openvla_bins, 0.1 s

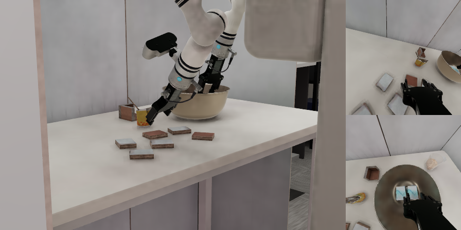R 109 -76 1541, -26 83 49, 77 -13 63, 46. L -35 -1 1255, -36 60 72, 67 -37 65, 61. Camera 326, 0 -98 -21

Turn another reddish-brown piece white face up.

128 128 128 128 128 128 184 129 131 129 121 137 139 253
